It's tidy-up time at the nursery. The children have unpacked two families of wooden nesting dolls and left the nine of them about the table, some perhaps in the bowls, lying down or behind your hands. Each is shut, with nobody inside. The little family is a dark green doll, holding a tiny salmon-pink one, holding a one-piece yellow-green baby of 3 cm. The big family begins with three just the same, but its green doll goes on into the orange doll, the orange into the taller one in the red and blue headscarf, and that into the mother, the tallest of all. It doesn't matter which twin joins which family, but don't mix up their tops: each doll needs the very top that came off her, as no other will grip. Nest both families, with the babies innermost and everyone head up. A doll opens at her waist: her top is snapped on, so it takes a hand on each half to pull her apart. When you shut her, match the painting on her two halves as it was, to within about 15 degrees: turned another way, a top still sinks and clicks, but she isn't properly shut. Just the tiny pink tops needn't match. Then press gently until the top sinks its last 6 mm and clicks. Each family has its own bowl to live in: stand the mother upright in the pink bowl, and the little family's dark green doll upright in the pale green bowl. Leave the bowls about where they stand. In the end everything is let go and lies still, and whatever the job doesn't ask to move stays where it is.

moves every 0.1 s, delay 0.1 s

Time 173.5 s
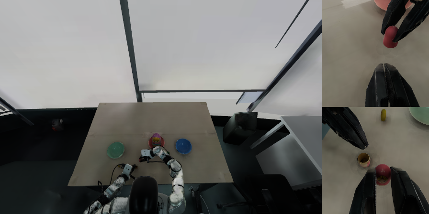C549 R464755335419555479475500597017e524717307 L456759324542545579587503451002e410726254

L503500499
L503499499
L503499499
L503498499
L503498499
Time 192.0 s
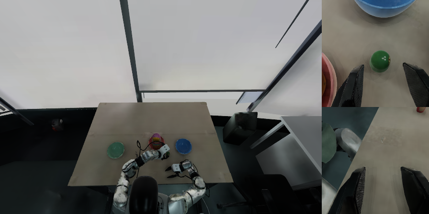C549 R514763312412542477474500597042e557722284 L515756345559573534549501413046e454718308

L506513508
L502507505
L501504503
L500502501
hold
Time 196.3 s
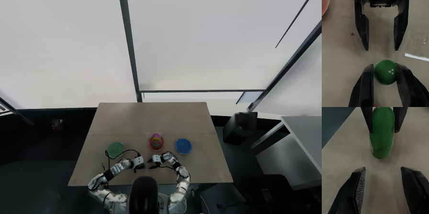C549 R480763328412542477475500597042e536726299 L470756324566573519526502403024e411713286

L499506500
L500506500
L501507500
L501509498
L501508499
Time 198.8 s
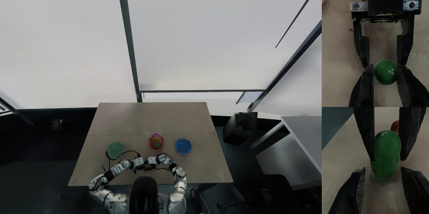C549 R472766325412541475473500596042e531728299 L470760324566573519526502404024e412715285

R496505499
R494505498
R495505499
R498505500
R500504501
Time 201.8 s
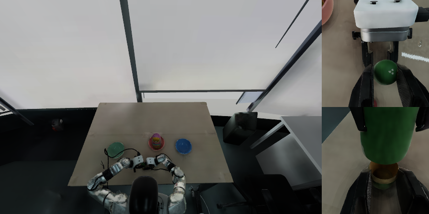C549 R469767325413543476474500596028e529729300 L470752323566573519525502403024e411711286

L499498502
L499498502
L499499501
hold
hold
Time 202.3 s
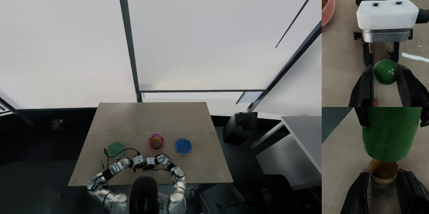C549 R469767325413543476474500596028e529729300 L470751324566573519526502403024e411710286

hold
R500500500500501500517
R500500500500501500517
R499499500501500501512
R498497501
R499498501
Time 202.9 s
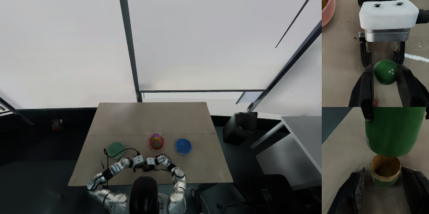C549 R470768324413543476474501597043e530729299 L470751324566573520526503403024e411710286

R499498500
R499498500
R503497502 L492496488
R508495503 L485492476
R517490505 L479485460
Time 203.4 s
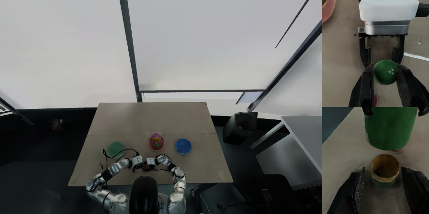C549 R470767325413542477474500597044e531728299 L467751322564574520527502404024e410707283

R522484505500501500500 L480480452501503497490
R514468496500508496496 L486481459501503496490
R503454486500514493500 L498482471502505494490
R479467485499515492494 L505488486502504494490
R460488492499514493500 L504497491499501496490
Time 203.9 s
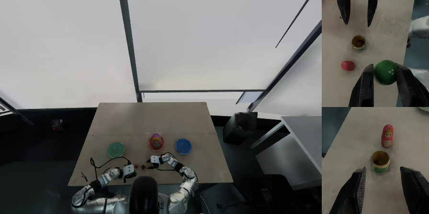C549 R477756325414549488486499599040e544722298 L457744307564574521526505404024e407688266

R466504504499512494500 L503501495498500497490
R481509508500510495500 L500503497
R493507507500506497500 L499503498
R498503506500503499500 L499503497
R501500504 L500503497
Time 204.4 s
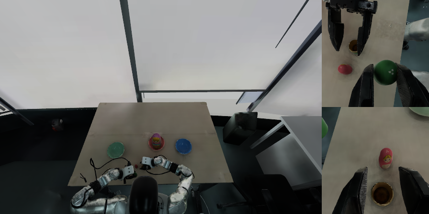C549 R465756325416554499499500600037e539721301 L458744306566572520525504403024e408686265

R500499502 L500501499
R500498502
R500498502
R500499502
R500499502
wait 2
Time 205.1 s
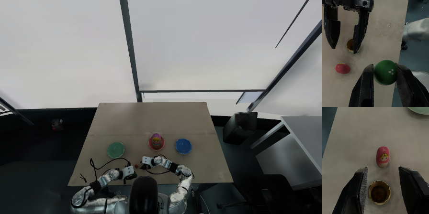C549 R466756326416555500500500600037e539721301 L458744305566572519525503403024e408686265

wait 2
R496500501
R493501503
R487506503
R484511502
R484514501
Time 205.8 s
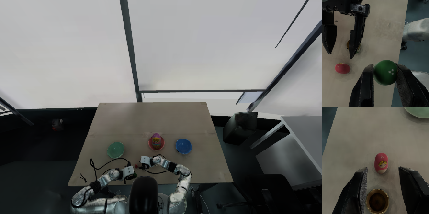C549 R462757326415553499499501600037e536722302 L458744305566572519525502403024e408686265

R486514502
R490511502
R493509502
R497506501
R499504500
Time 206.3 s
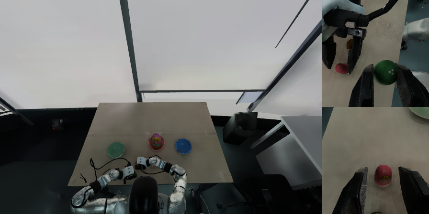C549 R456761326416553499500501600037e530724302 L458744305566572519525502403024e408686265

R501502500
hold
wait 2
R500501499500500499473
R500501500500500499473
R500501500500500499485
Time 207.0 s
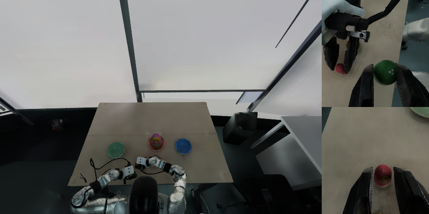C549 R456761326416554500500500600022e530724302 L458744305566572519525502403024e408686265

R500501499500500500492
R500501499500500500493
R500500499500500500493
R500494499
R500488499
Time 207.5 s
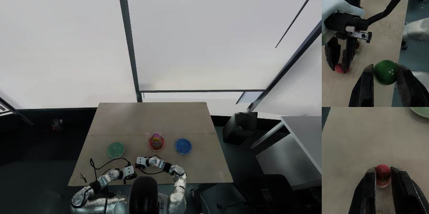C549 R456761326416555500500500600018e530724303 L458744305566572519525502403024e408686265

R507468500
R514449500
R530465496
R542490491498499503490
R531504493498499503490
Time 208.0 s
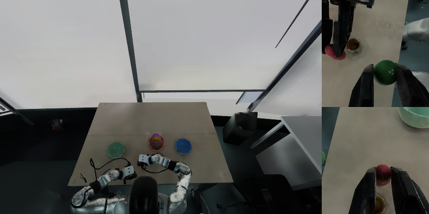C549 R464750326417556501501499600018e537718303 L458744305566572519525502403024e408686265

R511502496501499503490
hold
hold
hold
hold
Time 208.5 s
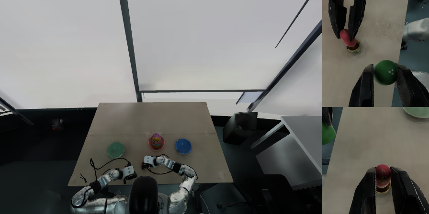C549 R469752325416554500500500600017e544718300 L458744305566572519525502403024e408686265

R501500500
R501501500
R501505501
R501508501
R501512502
